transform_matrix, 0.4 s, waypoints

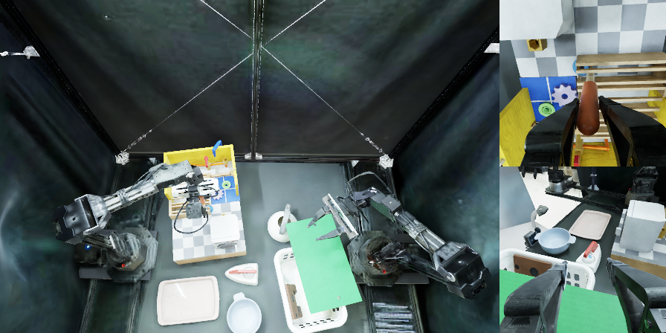R 35 -194 268, -48 84 -24, 87 50 1, 40. L 162 185 217, -7 -5 -100, -15 99 -4, 20. Camera -218 11 1244, 44 0 -90, 2 -100 0
right matrix: -0.134 0.866 -0.482 0.035 0.205 0.500 0.841 -0.194 0.969 0.014 -0.245 0.268; gripper: 0.040
left matrix: -0.986 -0.149 -0.070 0.162 -0.146 0.988 -0.049 0.185 0.076 -0.038 -0.996 0.217; gripper: 0.020

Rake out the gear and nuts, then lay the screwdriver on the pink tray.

right matrix: -0.137 0.866 -0.482 0.035 0.212 0.501 0.839 -0.195 0.968 0.013 -0.252 0.268
left matrix: -0.987 -0.152 -0.059 0.162 -0.147 0.985 -0.089 0.138 0.072 -0.079 -0.994 0.222; gripper: 0.000
